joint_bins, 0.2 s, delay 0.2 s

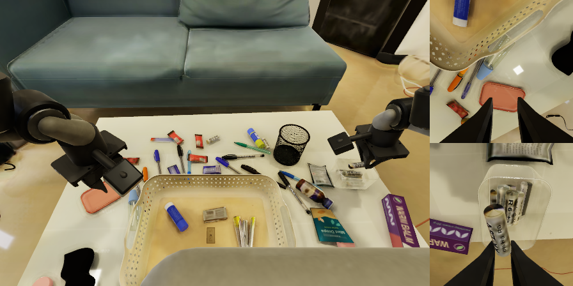R joints -62 80 -74 -120 -13 34 -67, 406 -336 93, -1 -19 -98, 100 0 -1, 15. L joints -111 85 -115 -120 -5 -11 -64, 299 269 159, -1 -1 -100, -82 57 1, 24. Torso joints 200. Base. Camera 65 61 521, 69 -1 -72, 0 -100 1

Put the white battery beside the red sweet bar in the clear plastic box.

129 128 128 128 128 131 129 0 128 128 128 128 128 128 128 69 128 128 128 128
